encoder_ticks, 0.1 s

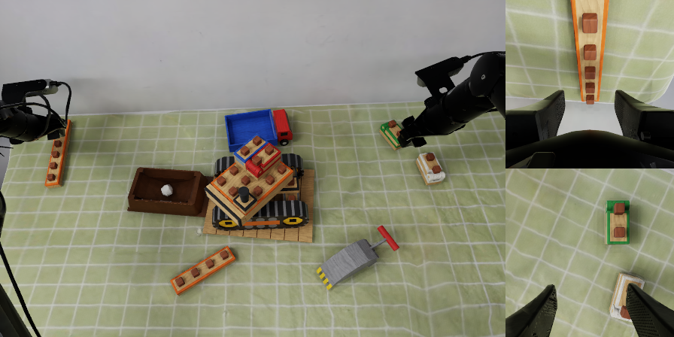R joints -4 112 -90 11 55 -29, 456 -285 130, 29 15 -95, 43 -90 -1, 57. L joints 27 134 -109 -15 43 25, 533 510 67, 49 7 -87, -14 99 0, 54. Camera 13 -3 711, 54 5 -84, 1 -100 -5
2006,3319,1022,2173,2676,1716,57,2356,3572,804,1877,2532,2333,54

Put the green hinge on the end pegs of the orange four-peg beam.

1998,3402,937,2174,2661,1717,57,2356,3572,804,1877,2532,2333,55
